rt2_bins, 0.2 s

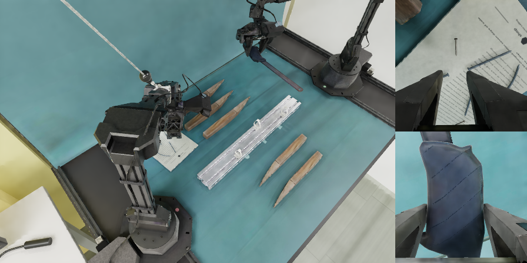R 268 -222 124, -14 11 -98, 38 92 5, 47. L 220 224 59, -1 2 -100, -81 59 2, 20. Camera -211 496 792, 42 -37 -83, -66 -75 0

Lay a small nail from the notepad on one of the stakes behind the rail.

0 133 127 110 122 134 130 243 128 128 128 128 128 128 175
